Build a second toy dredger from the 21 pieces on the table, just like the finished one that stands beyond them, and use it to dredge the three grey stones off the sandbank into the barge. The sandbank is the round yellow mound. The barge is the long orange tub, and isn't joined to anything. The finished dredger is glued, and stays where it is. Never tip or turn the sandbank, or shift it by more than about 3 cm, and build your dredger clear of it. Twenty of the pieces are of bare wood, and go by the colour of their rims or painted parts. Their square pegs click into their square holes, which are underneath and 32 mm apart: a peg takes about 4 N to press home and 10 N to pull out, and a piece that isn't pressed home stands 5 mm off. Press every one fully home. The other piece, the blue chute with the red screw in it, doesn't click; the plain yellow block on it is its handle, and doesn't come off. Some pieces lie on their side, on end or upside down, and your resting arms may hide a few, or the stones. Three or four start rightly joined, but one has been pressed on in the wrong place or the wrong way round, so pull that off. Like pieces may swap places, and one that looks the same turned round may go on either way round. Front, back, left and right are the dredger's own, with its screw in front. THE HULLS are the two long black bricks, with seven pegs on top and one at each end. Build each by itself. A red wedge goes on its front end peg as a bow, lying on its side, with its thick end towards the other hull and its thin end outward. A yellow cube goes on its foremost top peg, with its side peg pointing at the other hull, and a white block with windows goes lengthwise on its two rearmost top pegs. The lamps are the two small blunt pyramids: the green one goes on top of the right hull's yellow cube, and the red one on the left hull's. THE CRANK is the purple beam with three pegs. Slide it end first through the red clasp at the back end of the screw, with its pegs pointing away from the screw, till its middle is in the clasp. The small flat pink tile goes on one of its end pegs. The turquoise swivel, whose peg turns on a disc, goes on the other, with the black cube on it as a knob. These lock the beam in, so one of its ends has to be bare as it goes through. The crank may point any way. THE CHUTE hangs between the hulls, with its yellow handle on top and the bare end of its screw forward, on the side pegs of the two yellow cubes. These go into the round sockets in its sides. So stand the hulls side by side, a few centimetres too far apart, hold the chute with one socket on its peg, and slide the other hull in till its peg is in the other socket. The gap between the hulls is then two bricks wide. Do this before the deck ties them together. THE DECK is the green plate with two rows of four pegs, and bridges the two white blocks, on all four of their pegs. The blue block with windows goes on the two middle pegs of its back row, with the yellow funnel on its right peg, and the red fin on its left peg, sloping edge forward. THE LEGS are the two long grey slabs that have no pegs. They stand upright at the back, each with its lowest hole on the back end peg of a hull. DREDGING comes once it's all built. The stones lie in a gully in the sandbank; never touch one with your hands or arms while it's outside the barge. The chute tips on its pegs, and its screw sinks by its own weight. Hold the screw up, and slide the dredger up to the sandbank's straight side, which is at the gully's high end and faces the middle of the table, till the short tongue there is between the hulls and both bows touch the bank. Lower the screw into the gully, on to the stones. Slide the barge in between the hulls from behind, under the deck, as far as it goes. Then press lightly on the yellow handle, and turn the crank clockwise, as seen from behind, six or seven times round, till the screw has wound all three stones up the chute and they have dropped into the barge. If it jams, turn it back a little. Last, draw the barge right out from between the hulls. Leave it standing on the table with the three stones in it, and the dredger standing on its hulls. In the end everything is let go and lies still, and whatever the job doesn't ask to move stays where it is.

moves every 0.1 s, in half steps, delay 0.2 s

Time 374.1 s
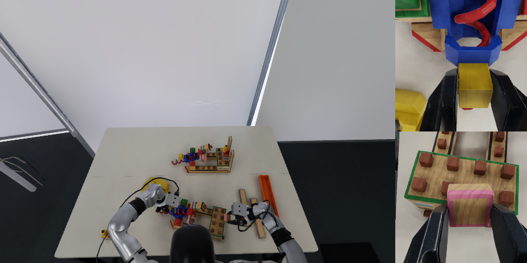C547 R529721325423563507507497600030e577686277 L466737339526596494474501404023e432675303

R384498481507506515490 L493518487494498503490
R409512489506504508490 L493518487494498503490
R429522492504502504490 L491518489493498504490
R462518496 L491518489493498504490
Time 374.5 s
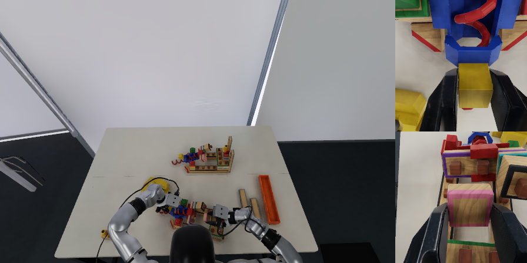C547 R507718324415551515514494599030e575693281 L466737339526596494474501404023e432675303

R484510499 L493518487493498504490
L493518487494498503490
R494494500 L493518487494498503490
R494492500 L493518487492498503490
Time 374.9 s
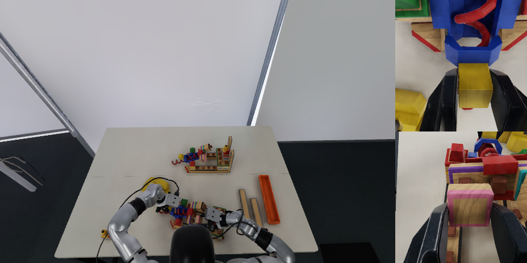C547 R501722323415551516515494599030e573698284 L466737339526596494474501404023e432675303

R494492500 L491518489493498504490
R496494499 L493518487493498504490
R497496500 L493518487494498503490
L493518487494498503490
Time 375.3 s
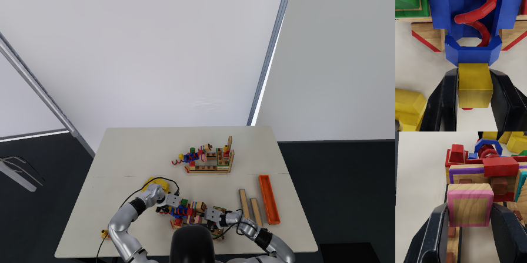C547 R500721323415550516515494599030e573698284 L466737339526596494474501404023e432675303

L493518487494498503490
L491518489493498504490
L491518489493498504490
L493518487493498504490
R496502499507502501490 L493518487494498503490
R491504497513504504490 L493518487494498503490
R490506496511504506490 L493518487493500501490
R490506499507502504490 L491518489493498504490
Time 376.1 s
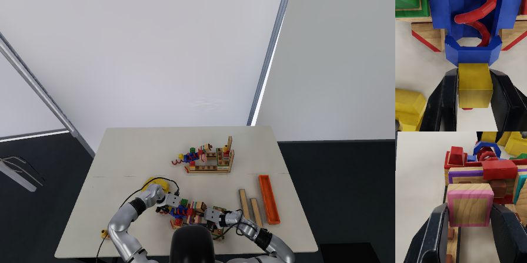C547 R500721323415549518516491598030e573698284 L466737339526596494474501404023e432675303

R490508499 L493518487493498504490
R493510496 L493518487493498504490
R497508497 L493518487494498503490
R500506497 L493518487494498503490
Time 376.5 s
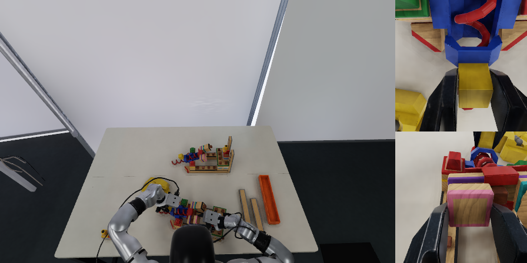C547 R498721323414546522517486598030e572700283 L466737339526596494474501404023e432675303

R500506497 L493518487493498504490
R500506497 L491518489493498504490
R500506497 L491518489493498504490
R500504497 L493516487494498503490
L493518487493498504490
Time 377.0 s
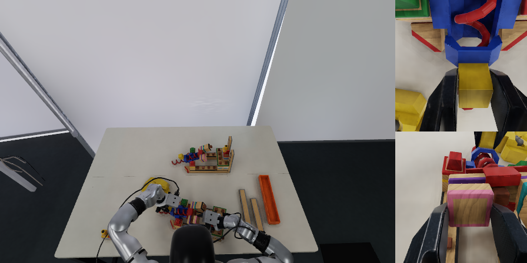C547 R497722322414546522517486598030e572701283 L466737339526596494474501404023e432675303

L493518487493498504490
L491518489493498504490
L493516487493498504490
L493516487494498503490
L493518487493498504490
L494518489493498504490
L491518489493498504490
R500502500500498497490 L491516489494498503490
L493516487493498501490
R500504500 L493518487493500501490
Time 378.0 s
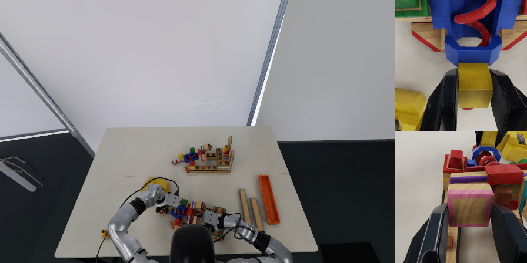C547 R498722322414547521517487598030e572701283 L466737339526596494474501404023e432675303

R497506500 L493518487493500504490
R496504501 L493518487493498504490
R494504503 L493518487493498504490
R496504504 L493516487494498503490
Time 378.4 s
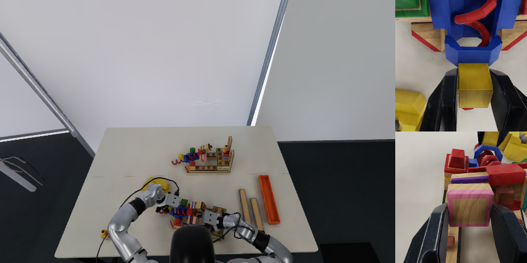C547 R497723322414547520516487598030e572701284 L466737339526596494474501404023e432675303

R496504504 L493518487494498503490
R496504504 L493518487493498504490
R494504503 L491516489493498504490
R493500501 L493516487494500503490
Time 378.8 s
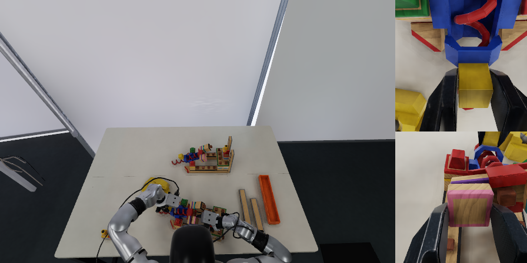C547 R496723322415548520516487598031e571702285 L466737339526596494474501403023e432675303

R493498499 L496516487493500501490
R493498499 L496516487493500501490
R491498497 L494516489494500503490
R491498497 L496516487494500503490
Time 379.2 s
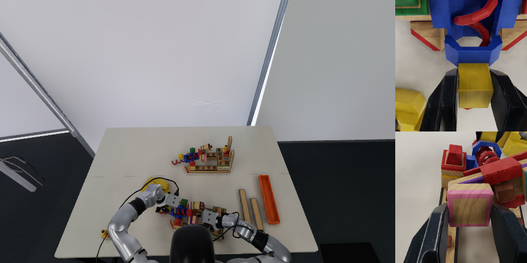C547 R497724323416549521517487598031e571702285 L466737339526596494474501403023e432675303

R491498497 L496516487494500503490
R491496497 L496516487494500503490
R493496496 L494516489494500503490
R493496496 L494516489494500503490
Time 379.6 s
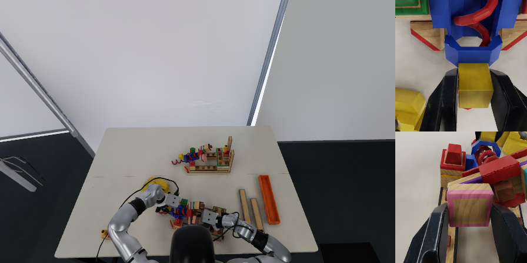C547 R497724323416549521517487598031e571702285 L466737339526596494474501403023e432675303

R491496497 L494516489494500503490
R490496496 L496516487494500503490
R490496496 L496516487494500503490
R493496496 L496516487494500503490
R493496496 L494516489494500503490
R500494497501498501490 L494516489494500503490
R510492499500500500490 L494516489494500503490
R510494499514490494490 L496516487494500503490
R510498501531480488490 L496516487494500503490
R506500503544472484490 L496516487494500503490
R504506504545472483490 L494516489494500503490
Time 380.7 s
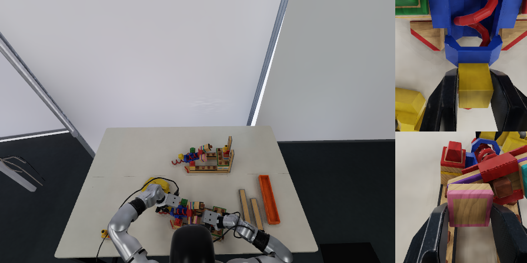C547 R498724323416550521514483598031e572700284 L466737339526596494474501403023e432675303

R500508503530482487490 L494516489494500503490
R499504501515490493490 L494516489494500503490
R499502501504496499490 L494516489494500503490
L496516487494500503490
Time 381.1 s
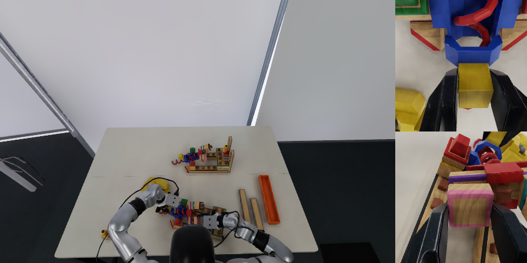C547 R498724323417552520498462592031e572700284 L466737339526596494474501403023e432675303

L496516487494500503490
L496516487494500503490
L494516489494500503490
L494516489494500503490
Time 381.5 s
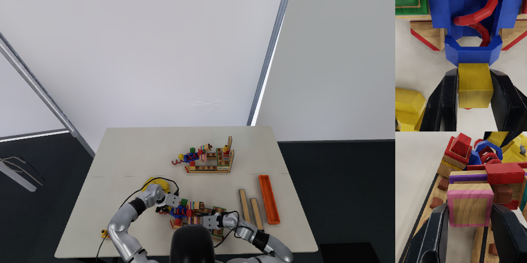C547 R498724323417552520497461592031e572700285 L466737339526596494474501403023e432675303

L494516489494500503490
L496516487494500503490
L496516487494500503490
L494516489494500503490
L494516489494500503490
L494516489494500503490
L496516487494500503490
R501502499503500500490 L496516487494500503490
R501504499506500497490 L496516487494500503490
R501504499 L494516489494500503490
L494516489494500503490
R500504500 L494516489494500503490
R497504500 L496516487494500503490
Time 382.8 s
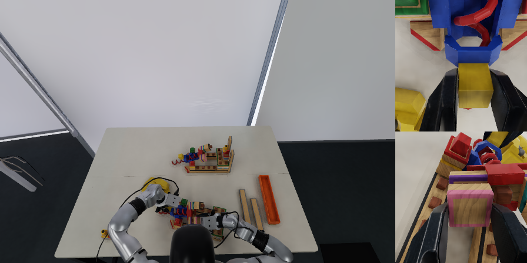C547 R498724323417552521496458591031e572700285 L466737339526596494474501403023e432675303

R497504500 L496516487494500503490
R494502500 L496516487494500503490
R494502500 L494516489494500503490
R496500501 L494516489494500503490
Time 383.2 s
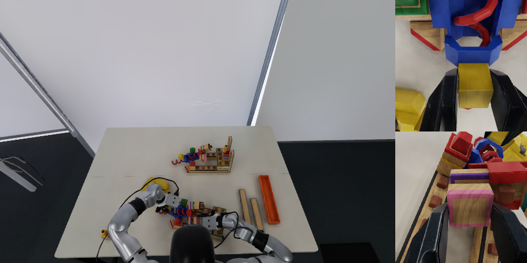C547 R498725323418553521496459591031e572700285 L466737339526596494474501403023e432675303

L494516489494500503490
L496516487494500503490
L496516487494500503490
L494516489494500503490
L494516489494500503490
L494516489494500503490
L496516487494500503490
L496516487494500503490
L496516487494500503490
L494516489494500503490
L494516489494500503490
L494516489494500503490
L496516487494500503490
R497500500 L496516487494500503490
R497502500 L494516489494500503490
R496502501 L494516489494500503490
R496502501 L494516489494500503490
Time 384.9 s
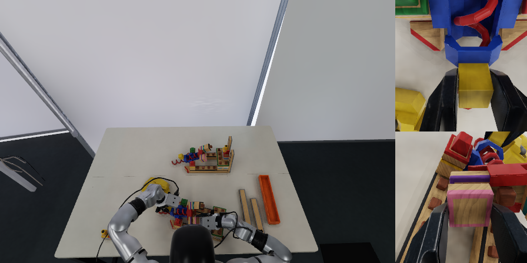C547 R497725323418553521496458591031e571701285 L466737339526596494474501403023e432675303

R497502500 L496516487494500503490
R499502501 L496516487494500503490
R499502501 L496516487494500503490
L494516489494500503490
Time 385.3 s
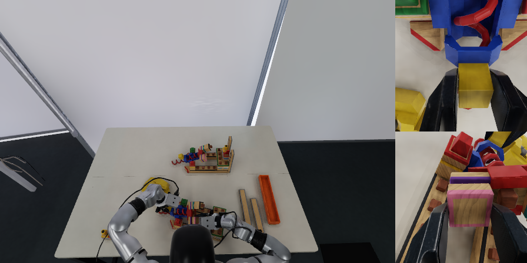C547 R496726323418553521496458591031e571701286 L466737339526596494474501403023e432675303

L494516489494500503490
L494516489494500503490
L496516487494500503490
L496516487494500503490
L496516487494500503490
L494516489494500503490
L494516489494500503490
L494516489494500503490
L494516489494500503490
L496516487494500503490
L496516487493500501490
R497502497 L496516487493500501490
R496504496 L496516487493500501490
R490506496 L500516486493502501490
R486508494496498501490 L503514486493502501490
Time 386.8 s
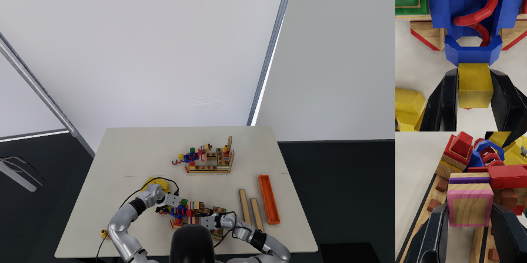C547 R496726323418553521496458591031e571702286 L466737339526596494474501403023e432675303

R486508492497500503490 L507514484493504501490
R487508490499502501490 L508514483493504499490
R489506489496498499490 L507514484493504499490
R491506489490492496490 L507512484493502499490
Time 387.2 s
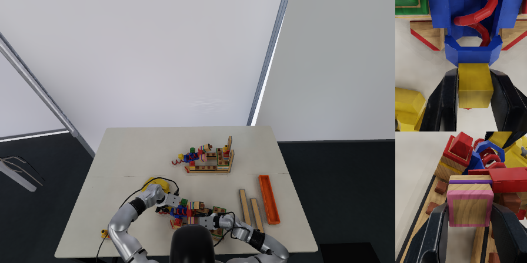C547 R495727324418553522497458591031e570703287 L466737339526596494474501403023e432675303

R491506489490490504490 L506514486493502499490
R491506489494494514490 L506514486493504499490
R496502493499500510490 L501514487493502501490
R500500494499502499490 L498514487493500501490
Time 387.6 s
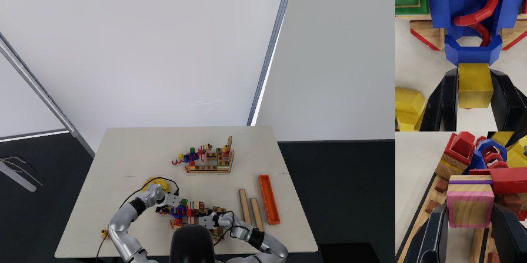C547 R495727324418554520495458591031e570703288 L466737339525597494475500403023e432675303

R506496494 L496516487494500503490
R510494496500500497490 L494516486494500503490
R510494496 L493516487494500503490
R506496497 L494516489494500503490
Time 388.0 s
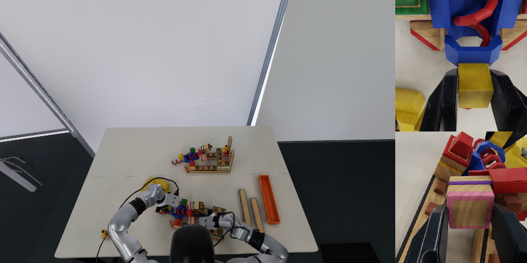C547 R495727324418552521496457590031e570703287 L466737339525596494474500403023e432675303

R504496499 L493516487494500503490
R504496499 L493516487493498504490
R504498499 L493516487493500504490
R504498499 L493516487493498504490
R504496499 L493516487494500503490
R504496499 L493516487494500503490
R504498499 L493516487494500503490
R504498499 L493516487493498504490
R504498499 L493516487493498504490
R504498499 L491516489494498503490
R504498499 L493516487494500503490
R504496499 L493516487494500503490
R504496499 L493516487493498504490
R504498499 L493516487493498504490
R501498499 L491516489494498503490
R500500500 L493516487493500501490
R500500500500500500514 L493516487493500501490
R500500500500500500510 L493516487493500504490
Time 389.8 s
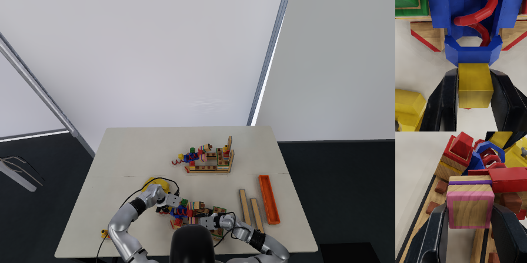C547 R495727324418552521496457590030e570703286 L466737339526596494474501403023e432675303

R500498500500500500506 L493516487493498504490
L493514487493498504490
L493514487493500504490
L493514487493500504490
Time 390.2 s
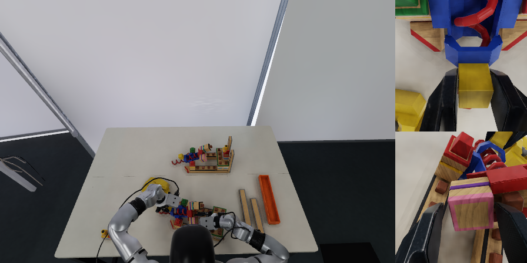C547 R495727324418553521496458591040e570703286 L466737339526596494474501403023e432675303

R520486494 L493514487494500503490
R540472488 L493514487494500503490
R564456492510494493516 L493514487494500503520
R575440501521490487516 L493514487494500503520
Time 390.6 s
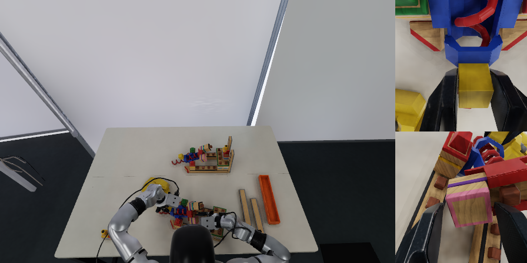C547 R498726324419554522497458591040e571700285 L466737339526596494474501403023e432675303

R574448547539484471509 L499506490494500500514
R564460589553480457500 L506494500
R558480618563482447500 L500470503500502500540
R565512617559488440500 L493448507501502499540
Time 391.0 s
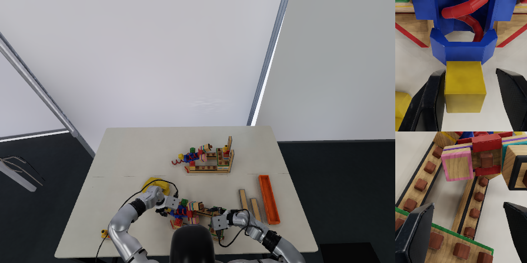C547 R510718327424560526485445582056e576689280 L464740337524597491475497403042e432676303

R564528606560492439500 L483436506501490504526
R567532597562492437500 L477436503500482511507
R574536581559488434500 L465464493499464524500
R581536571557484433500 L449496483496450533500
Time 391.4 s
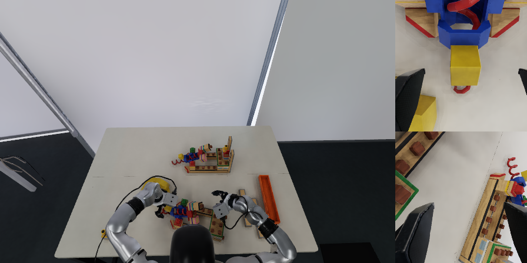C547 R518718346442568545457428554056e573692288 L462732338521597492477497403081e431673302

R598548552543476428500 L432526472495438540500
R611556539532470425500 L423538469498434542500
R623560523514466421500 L413548468499428544500
R629566512499466421500 L409552467500426542500
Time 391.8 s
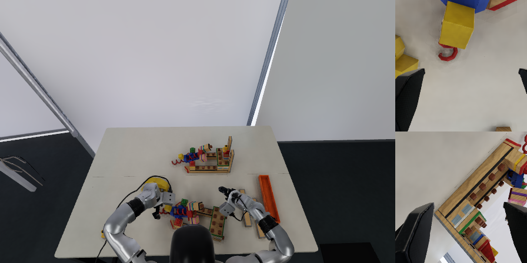C547 R531726356463570561425439524056e572692290 L454731336504600494505494400081e431669301

R617560503490470428500 L408554465502422538500
R603558498483476435500 L409550467506420534500
R574546497483482449500 L418536481514418523500
R558538498484486456500 L425524488523418511500
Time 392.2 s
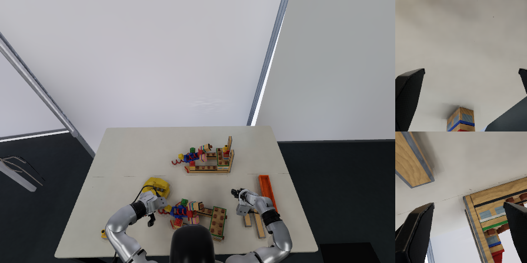C547 R550736359483580557403477503056e570689294 L438742330482598491548501413081e431674301

R538524498490494473500 L441498500535424493500
R524510498494498486500 L453478507544432478500
R514500500 L466450509551444468500
R509496503 L475436506555452461500
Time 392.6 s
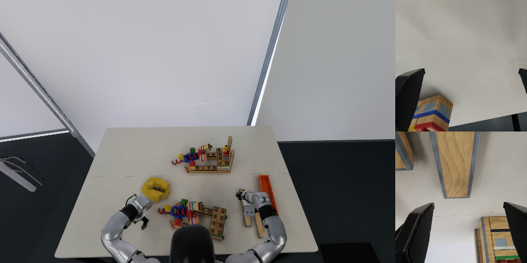C547 R557742359496587549400498494056e568689298 L424746327480598495583514446081e425680295

R506496503 L463426480546462464500
R506498503 L454428458537470469500
R504498501 L437442435522476477500
R504498501 L429462421511480486500
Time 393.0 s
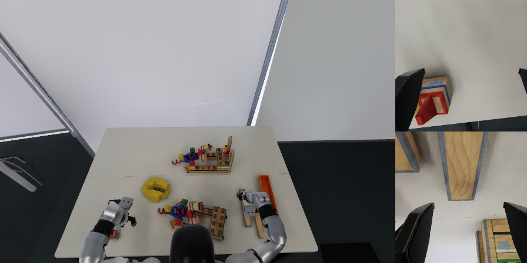C547 R558742358496587549400499494056e568689298 L414734324496598520598508480081e418674277

L427506428500484494500
L432540441494486497500
L452560469494488500500
L466562486494490503500
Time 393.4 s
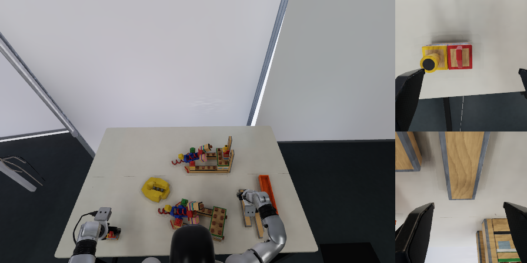C547 R558742359497587549400499495056e567689298 L403729312502596527600500493081e419668264

L484542496496494501500
L487518493497494500500
L489504489
L493504490
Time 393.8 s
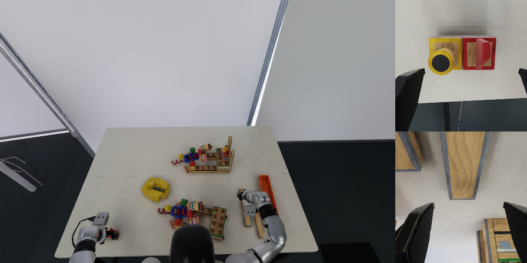C547 R558742359497587549400499495056e567689298 L399738311501597525600500496081e418670266

L494504489
L494504489
L496502493
L494500494
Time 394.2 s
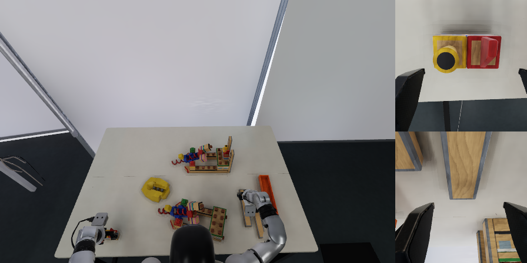C547 R558742359497587549400499495056e568689298 L398738310501597524600500497081e418670266

L496500496
hold
hold
hold
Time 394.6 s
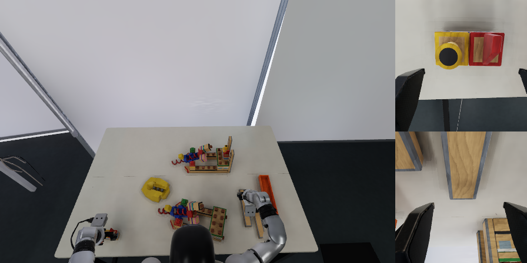C547 R558742359497587549400499495056e567689298 L397738310500597524600500498081e418670267

R503516511501502499500 L499514507501502501500
R507534521501504499500 L497530514504502501500
R506542525 L497540517
R506542525 L497542520504502501500
R504534521 L497536517
R504528516 L497532514
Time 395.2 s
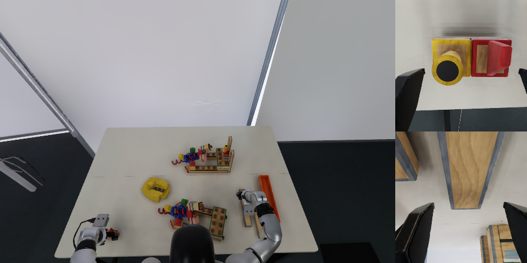C547 R559747362498587549400500496056e565692301 L397743312500597525600500497081e417672269

R504516507 L499526510
R501508501 L500522508
L500512506
R497502500 L501506504
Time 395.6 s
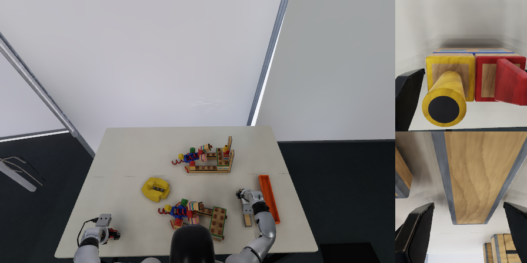C547 R559751364499587550400500497056e562694303 L397749314500597526600501496081e417675272

R497502500500498500463 L501504501500500500469
R497502500500498500463 L501504501500500500469
R497502500500500500477 L501502501499500499481
R497502500500500500489 L501502501499500499488
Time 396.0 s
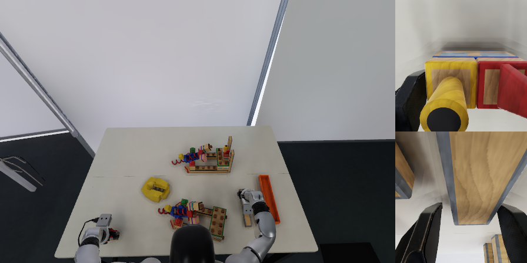C547 R560752364499587550400500497037e562694304 L396750314500596527600501497066e416675273

R497502500500500500489 L503502500500500500488
R496500499499500501489 L503502500500502500488
L503478500
L503454500
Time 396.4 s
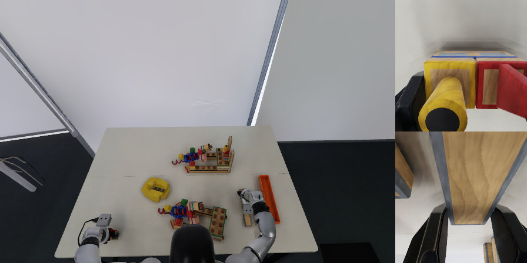C547 R559752364499587550400500497031e562694304 L396750314500596527600501497063e417675273

L533436512494516492490
L558430529490530487490
L591432542487540485490
L606438549489542486490
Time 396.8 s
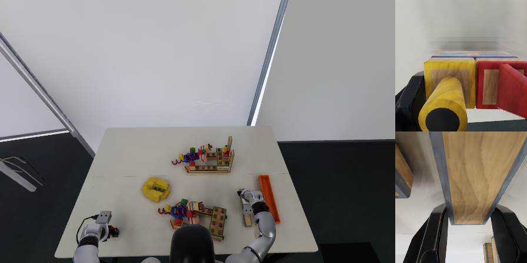C547 R559752364499587550400501497031e561694304 L398744315502597526600499495063e417673271

L618440551490544485490
L618442551491544486490
L618440549494546486490
L619440547497548486490
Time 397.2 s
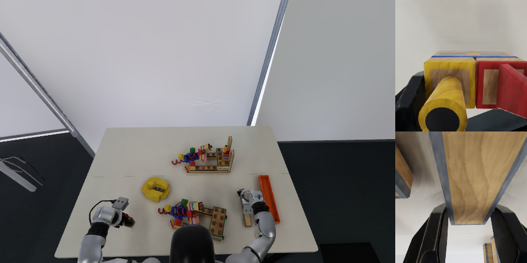C547 R559752364499587549400501497031e561694304 L420732325521597515593485466063e418673279

L621438543500552486490
L622436541501556484490
L620434534504558484490
L620436532507562484490
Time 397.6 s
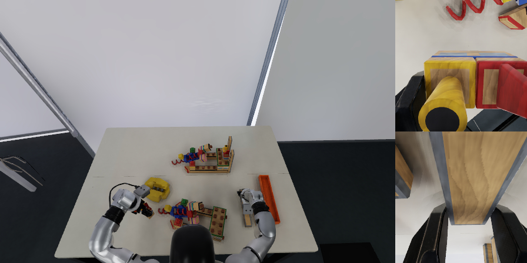C547 R559752364499587549400501497031e561694304 L444723334534594503575474439063e423672291

L623436523511566483490
L627436519514568483490
L632440509517566486490
L636442502518566487490
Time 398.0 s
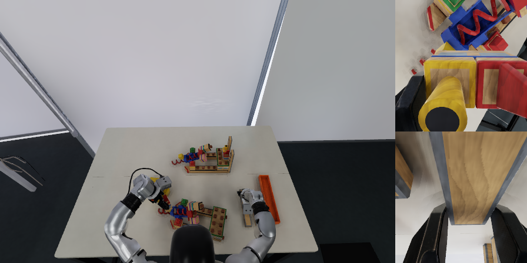C547 R559752364499587549400501497031e561694304 L464714338542590491548469418063e432670301

L639452490520560491490
L638460482523556494490
L636480471525546500490
L634494464527538504490
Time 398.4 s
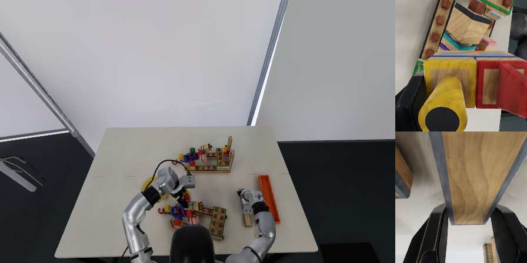C547 R559752364499587549400501497031e561694304 L492707336541588478505474403063e448667309

L624518457526526508490
L620538450526522511490
L590554463523512511490
L569564470521508510490
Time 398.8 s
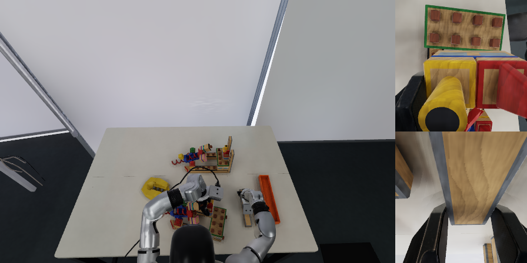C547 R559752364499587549400501497031e561694304 L515710329532593482482487403063e464667312

L540560488517502506490
L521556496513500504490
L509528503507500501490
L506508503
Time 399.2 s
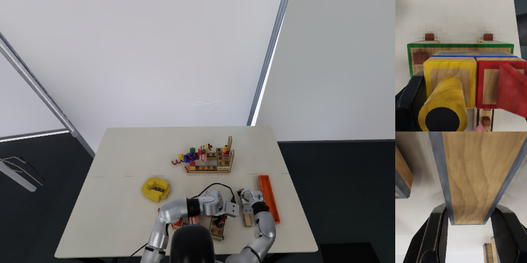C547 R559752364499587549400501497031e561694304 L526723322524596489476495403063e476672312

L503494506
L504492504
L504492504
L504492504
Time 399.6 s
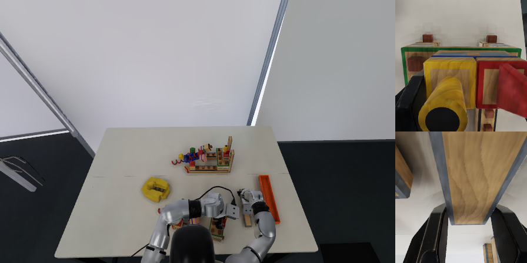C547 R559752364499587549400501497031e561694304 L527726322523597490477495403063e477675312

L503492503
L504494501
L503496500
hold
